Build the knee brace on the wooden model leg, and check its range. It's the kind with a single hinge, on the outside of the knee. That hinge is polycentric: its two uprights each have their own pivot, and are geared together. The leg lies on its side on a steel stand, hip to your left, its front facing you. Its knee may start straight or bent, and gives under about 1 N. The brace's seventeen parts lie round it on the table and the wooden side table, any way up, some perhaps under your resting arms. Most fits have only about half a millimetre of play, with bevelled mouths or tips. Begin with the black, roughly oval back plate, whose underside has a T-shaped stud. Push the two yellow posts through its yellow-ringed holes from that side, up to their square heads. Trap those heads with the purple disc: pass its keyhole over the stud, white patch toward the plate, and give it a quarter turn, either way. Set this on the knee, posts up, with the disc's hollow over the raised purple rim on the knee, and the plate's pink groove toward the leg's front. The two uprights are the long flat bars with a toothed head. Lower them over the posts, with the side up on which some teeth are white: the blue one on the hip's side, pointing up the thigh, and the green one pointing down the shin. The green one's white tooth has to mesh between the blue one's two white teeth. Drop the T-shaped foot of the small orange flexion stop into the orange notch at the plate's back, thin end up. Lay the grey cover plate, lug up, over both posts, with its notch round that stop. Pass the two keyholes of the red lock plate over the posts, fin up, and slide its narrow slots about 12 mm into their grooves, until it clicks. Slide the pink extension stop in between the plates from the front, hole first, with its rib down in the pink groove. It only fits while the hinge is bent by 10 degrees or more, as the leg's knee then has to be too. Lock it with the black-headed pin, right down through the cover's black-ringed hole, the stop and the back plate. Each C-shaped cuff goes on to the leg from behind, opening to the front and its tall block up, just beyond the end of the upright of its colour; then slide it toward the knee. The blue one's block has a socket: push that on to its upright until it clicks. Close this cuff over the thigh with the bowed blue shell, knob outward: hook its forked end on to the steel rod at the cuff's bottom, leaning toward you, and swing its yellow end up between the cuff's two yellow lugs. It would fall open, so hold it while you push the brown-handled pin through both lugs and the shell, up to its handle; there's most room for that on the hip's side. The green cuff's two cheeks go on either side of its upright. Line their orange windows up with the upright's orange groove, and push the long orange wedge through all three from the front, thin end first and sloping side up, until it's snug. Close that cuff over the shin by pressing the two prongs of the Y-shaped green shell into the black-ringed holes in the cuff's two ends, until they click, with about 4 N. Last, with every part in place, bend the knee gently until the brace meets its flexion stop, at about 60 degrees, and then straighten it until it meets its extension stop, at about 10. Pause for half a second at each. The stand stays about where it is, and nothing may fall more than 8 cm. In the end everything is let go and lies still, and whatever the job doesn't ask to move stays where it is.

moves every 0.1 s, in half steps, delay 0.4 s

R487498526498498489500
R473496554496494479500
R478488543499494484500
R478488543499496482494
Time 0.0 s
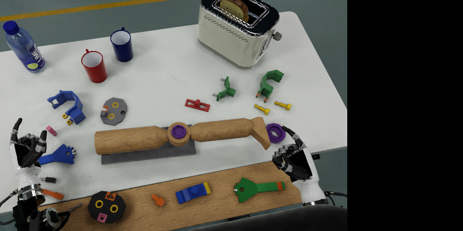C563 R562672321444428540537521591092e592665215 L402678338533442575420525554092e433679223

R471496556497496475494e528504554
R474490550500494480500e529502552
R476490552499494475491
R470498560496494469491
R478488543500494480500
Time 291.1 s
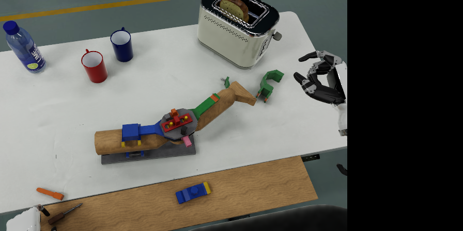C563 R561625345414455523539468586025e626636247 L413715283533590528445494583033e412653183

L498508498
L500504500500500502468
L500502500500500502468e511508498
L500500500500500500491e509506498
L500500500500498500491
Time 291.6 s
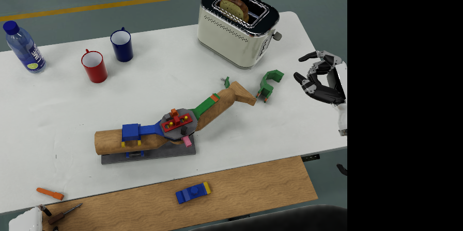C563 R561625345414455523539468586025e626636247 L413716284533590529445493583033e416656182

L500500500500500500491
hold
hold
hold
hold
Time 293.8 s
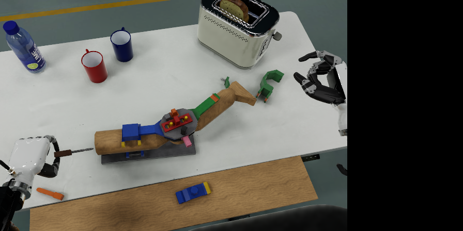C563 R561625345414455523539468586025e626636247 L423684322536587533485470594012e403660210

L513494509502502500491
L513494509
L509496506
L504498503
hold
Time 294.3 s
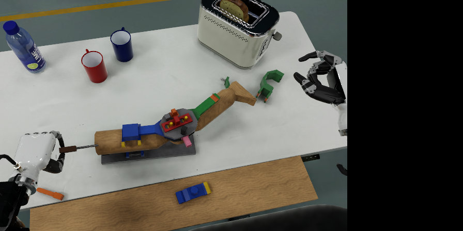C563 R561625345414455523539468586025e626636247 L426683324536587533487469594012e404661213

hold
R505502497490504510500
R509506494480506519500
R509514487475508524500
R511518486473508525500e494520468
R507520485473506525500e490526468
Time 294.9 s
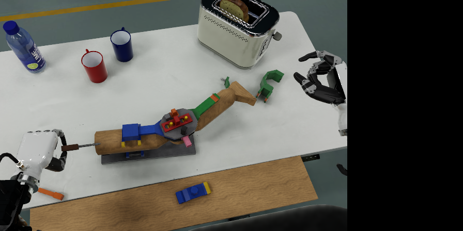C563 R562624345415453525542471586026e625636245 L427682325536587533488469594012e404661214

R507528485472506527500
R507526487472506527500
R504526489472504527500
R504526491475500526500e484530477
R503528493475500526500e480534476
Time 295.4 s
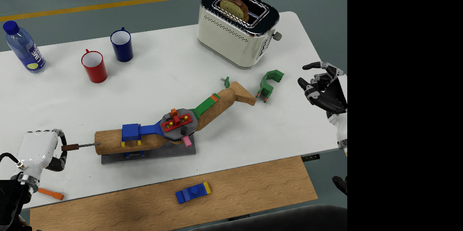C563 R564628342430443543550503586026e624639239 L427682325537587533488469594012e404661214

R505534495472500529500
R505530497472500527500
R502530498473500525500
R504526499473500525500e487520493
R502524498473498525500e489518494
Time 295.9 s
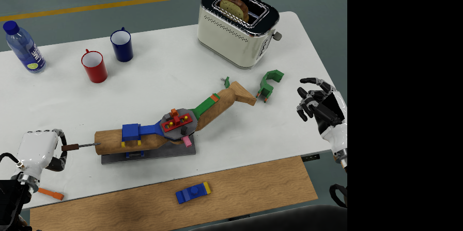C563 R566635340445440558546536581026e621644234 L427682325537587533488469594012e404661214

R499524496471496525500
R499520494471496523500
R498518491472496521500
R494516489472494521500
R490514486472494521500
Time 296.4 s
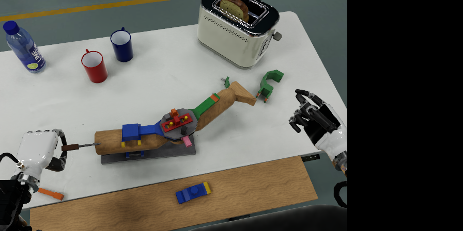C563 R566642339458446573533566567026e620647233 L427682325537587533488469594012e404661214

R490516486470498519505e519472510
R488514486470498519505e522464512
R489518484470498517500
R489522484470500519500
R489524484472504519500
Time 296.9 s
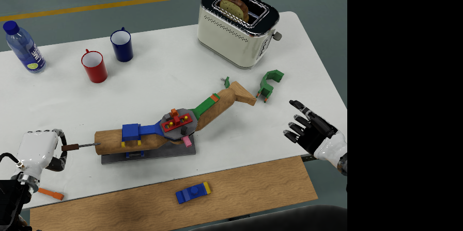C563 R564647336465460585513588546026e621644234 L427682325537587533488469594012e404661214

R493532482471504515500e528426511
R488536477472502517500
R488536477474504519500
R483538472475506526500e500498492
R481540472476506528500e498502487
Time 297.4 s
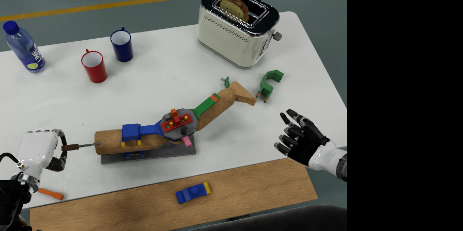C563 R560652331472479594494598520027e626635236 L427682325537587533488469594012e404661214

R475542469478506528500
R473542468478508530500
R466538467480508533505e493514484
R464538467480508531505e496508489
R466536467481508527500
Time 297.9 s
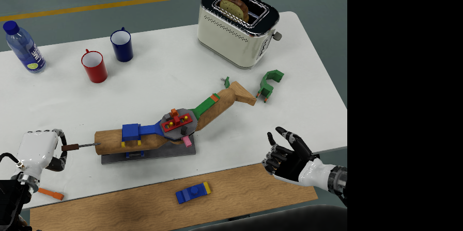C563 R555663324479496598472596498027e626633234 L427682325537587533488469594012e404661214

R462534466480510531500
R457532467480512533500e485526485
R457532467480512531500e485522491
R460528472481510527500
R457528471478510530500
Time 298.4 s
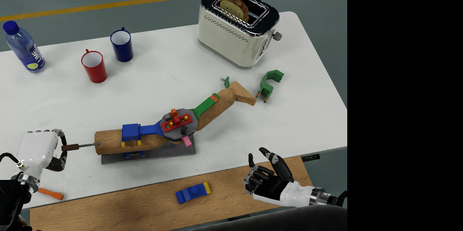C563 R545673314485510598446582483029e623639230 L427682325537587533488469594012e404661214

R456528475478510530500
R456528475478508530500
R457530480480506533500e473532491
R457532482478506532500e472532495
R458532486478506530500
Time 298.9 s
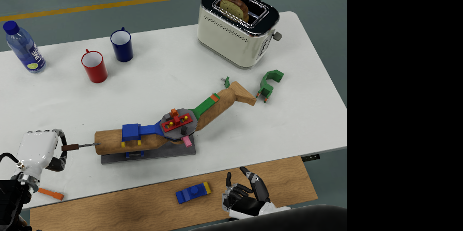C563 R534682306489527596424560474029e617648225 L427682325537587533488469594012e404661214

R456530486480504531500
R458528488480504529500
R461524491481502525500
R469516494486502520500
R480518500493502513500
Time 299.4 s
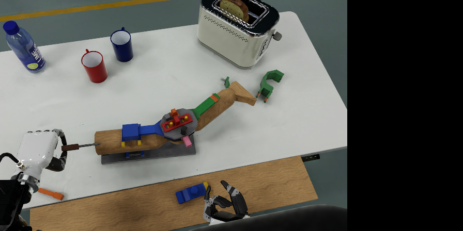C563 R522691300482542589410530468029e610656223 L427682325537587533488469594012e404661214

R485520503496500509500
R489518504497500506500
R489512504497500504500
R491510502497500504500
R493510503497500504500
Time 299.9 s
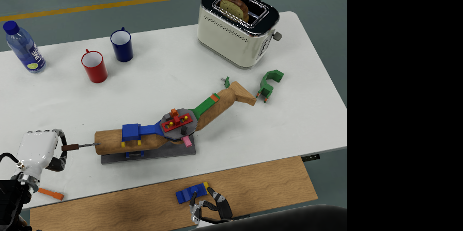C563 R516696298476549584406512467029e603662223 L427682325537587533488469594012e404661214

R494510501497500504500
R492508500497500504500
R491508502497500504500
R496504501
hold
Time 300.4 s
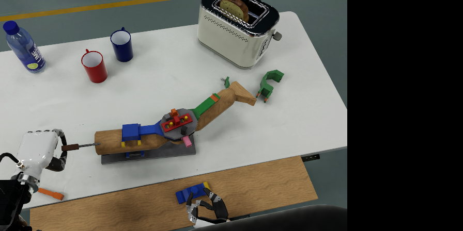C563 R514700299475550583406508467029e601664224 L427682325537587533488469594012e404661214

hold
hold
R498506502
R497510504
R499510506
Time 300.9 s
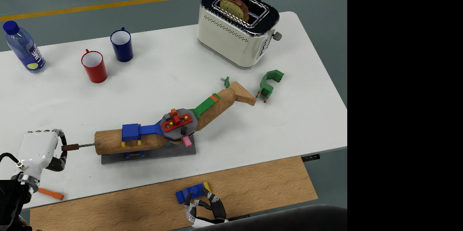C563 R513701299475550582406507467029e600665225 L427682325537587533488469594012e404661214

R499510506
R497510506
R497510506
R499510506
R499506504
R497506504
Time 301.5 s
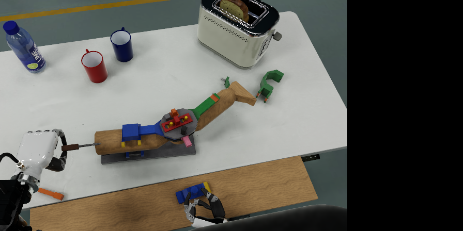C563 R513704300474551582406506467029e599666226 L427682325537587533488469594012e404661214

R497508506
R499510506
R499510506
R497510506
R497510506
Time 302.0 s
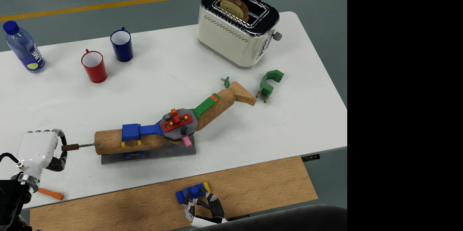C563 R512706301474551582406506467029e598667227 L427682325537587533488469594012e404661214

R497508504e503502517
R499504504502500500469e506500513
R505500507502500498469
R502500502500500500485
R502500500500500500485
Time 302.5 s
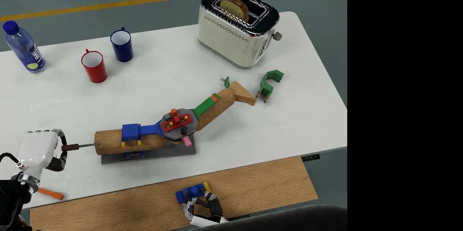C563 R511709301474551582406506467029e597667229 L427682325537587533488469594012e404661214

R502500500500500500485
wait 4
R498474491505496497490
R495450485512494492490
R486462489521488488490
R480484500525484484490
R476492510528484483490
R473494511530484481490
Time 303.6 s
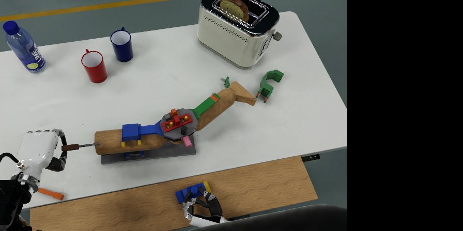C563 R511704301473548584407510465019e599667231 L427682325537587533488469594012e404661214

R473494511530484481490
R475492512530484483490
R484494507518490491490
R486496508514492492490
R483498505518490489490
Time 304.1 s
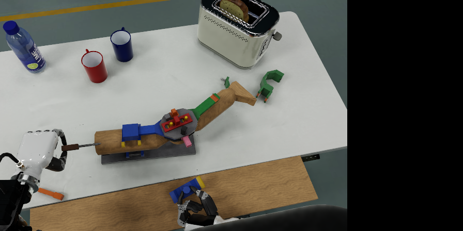C563 R505701301466531589417535456019e600667236 L427682325537587533488469594012e404661214

R484496507518490489490
R491496506509494494490
R493496505509494494490
R489496502512494492490
R487496504514492492490
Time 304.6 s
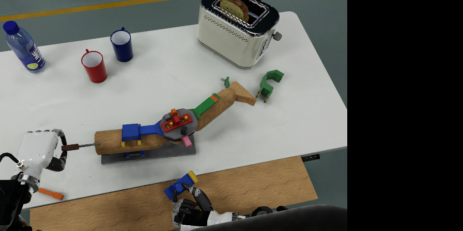C563 R501701302460519589425549456019e600667242 L427682325537587533488469594012e404661214

R485496503513492494490
R489496504511494494490
R493496503505498497490
R498496502
hold
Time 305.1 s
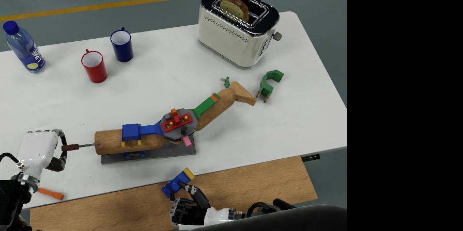C563 R498700303455514589431558457019e599667246 L427682325537587533488469594012e404661214

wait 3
R487498504514492492490
R477496506525484486490
R474494509530482483490
R471494511530482481490
R471492511530484483490
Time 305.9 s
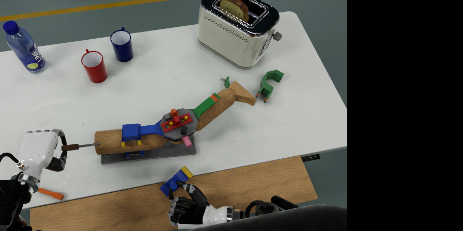C563 R497700303453510588435564458019e599667249 L427682325537587533488469594012e404661214

R471490511530484483490
R472494509530482483490
R471490511530482483490
R471492511530482483490
R471490511530482483490
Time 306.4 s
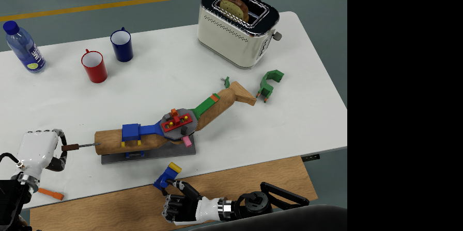C563 R490699304440497580454583468019e596666259 L427682325537587533488469594012e404661214

R471490511530484483490
R471490511530484483490
R471490511530482483490
R471490511530482483490
R470490511530482483490
